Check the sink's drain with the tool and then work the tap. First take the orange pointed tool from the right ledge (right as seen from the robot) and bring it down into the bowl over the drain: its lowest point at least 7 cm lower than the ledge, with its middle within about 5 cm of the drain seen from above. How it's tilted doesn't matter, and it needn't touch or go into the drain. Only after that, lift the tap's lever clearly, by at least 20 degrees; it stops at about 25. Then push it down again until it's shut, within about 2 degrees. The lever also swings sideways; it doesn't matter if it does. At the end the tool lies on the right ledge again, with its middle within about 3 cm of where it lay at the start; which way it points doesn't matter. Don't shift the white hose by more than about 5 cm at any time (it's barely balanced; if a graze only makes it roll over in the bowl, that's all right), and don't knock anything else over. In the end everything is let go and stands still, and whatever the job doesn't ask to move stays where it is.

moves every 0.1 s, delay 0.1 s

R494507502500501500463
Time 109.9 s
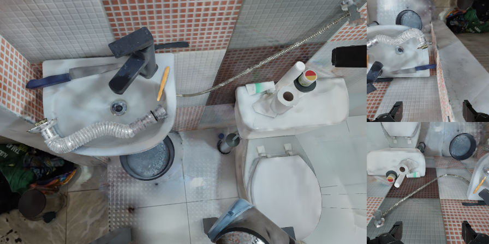C573 R571589307495586550401502488087 L398590288495586550400500491087

R487514504499501500463
R472530508498503501463
R459544512498504501490
R445560516497505501472
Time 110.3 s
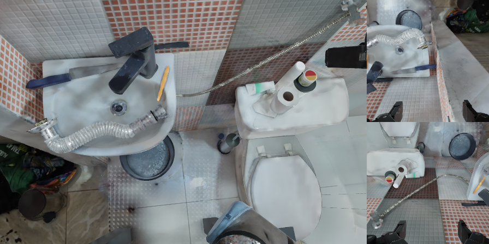C573 R568592307496587550401502489071 L398590288495586550400500491087

R434572519497506502487
R426579521496507502500
R422584521496508502500
R419586521496508502500
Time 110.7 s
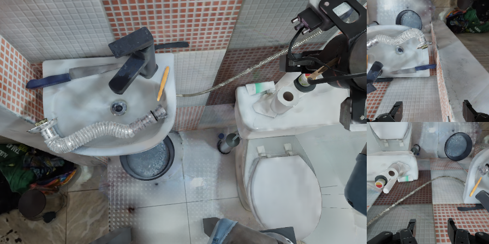C573 R553608312497588548400500493050 L398590288495586550400500491087

R418587521496508502500
R418589521497507502500
R419590521497507502500
R421591521497506502500
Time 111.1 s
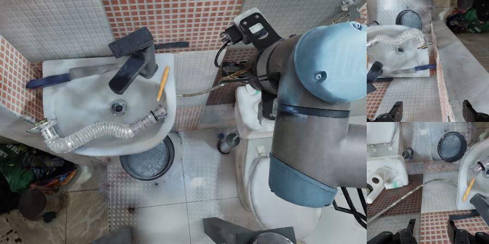C573 R534629318498589545400498500050 L398590288495586550400500491087

R422593521497506502500
R424595522498505501500
R426596522498504501500
R431594521498503501500
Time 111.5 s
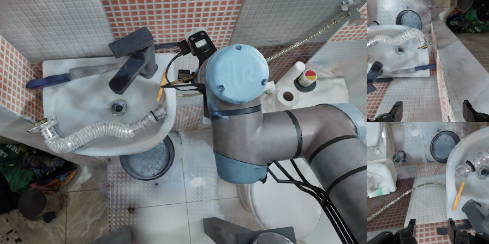C573 R515650323499590543400496505050 L398590288495586550400500491087

R436592520
R445581518
R453572516
R464556513
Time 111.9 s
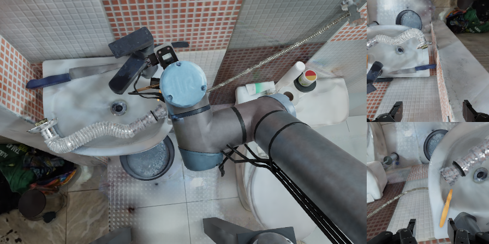C573 R498674329499591541400496507050 L398590288495586550400500491087

R473543510
R483528507
R490517504
R495509502
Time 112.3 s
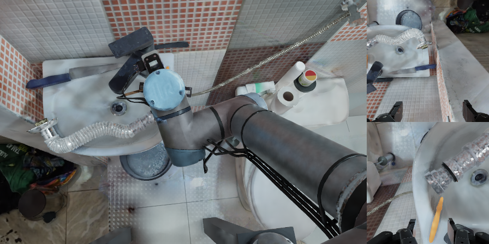C573 R493683331499591541400496507050 L398590288495586550400500491087

R497504501
hold
hold
hold
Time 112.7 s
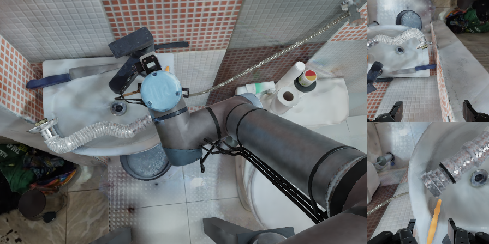C573 R491685331499591541400496507050 L398590288495586550400500491087

R501498500
R501498500
R501498500
R501498500
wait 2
